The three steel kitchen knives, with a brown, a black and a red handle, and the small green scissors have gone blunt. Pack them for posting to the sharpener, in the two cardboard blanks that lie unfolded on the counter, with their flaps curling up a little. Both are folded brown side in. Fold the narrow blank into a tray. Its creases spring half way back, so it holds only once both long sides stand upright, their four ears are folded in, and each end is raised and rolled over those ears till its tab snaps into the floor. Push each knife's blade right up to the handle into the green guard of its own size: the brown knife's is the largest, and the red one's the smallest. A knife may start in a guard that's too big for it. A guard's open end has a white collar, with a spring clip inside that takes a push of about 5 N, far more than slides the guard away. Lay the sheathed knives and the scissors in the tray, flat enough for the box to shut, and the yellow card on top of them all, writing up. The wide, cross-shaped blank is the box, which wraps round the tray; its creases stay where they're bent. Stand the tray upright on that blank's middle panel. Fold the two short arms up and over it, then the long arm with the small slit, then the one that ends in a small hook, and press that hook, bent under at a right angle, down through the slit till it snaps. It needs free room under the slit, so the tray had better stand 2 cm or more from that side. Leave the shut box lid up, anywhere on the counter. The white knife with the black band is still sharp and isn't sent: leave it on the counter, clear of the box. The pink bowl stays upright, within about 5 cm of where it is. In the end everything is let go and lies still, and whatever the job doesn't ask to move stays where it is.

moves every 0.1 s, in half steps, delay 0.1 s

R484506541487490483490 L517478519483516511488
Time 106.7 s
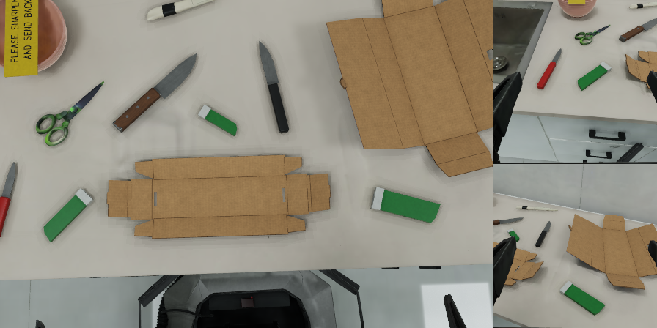C579 R572658247466501594594497534106 L417678231488519597599500512106

R468514581472482467490 L532456538467532524488
R445534597464476460484 L541446558461542526482
R429546591466476456489 L543452568461544526487
R401558567472466457484 L550468581461548524481
R403562559478470457489 L552476591465548522487
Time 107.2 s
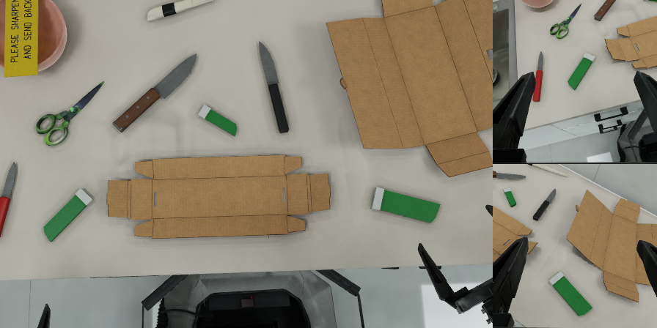C579 R562663265457530585583476551084 L427669241512545589595520476080

R398570541482468457484 L543496600467542522482
R398572531486470455489 L559508603467552520487
R397576515490470457485 L567528603467554516481
R398578505494468458489 L571540606471552513487
R400580489496468458484 L573562598473550511482
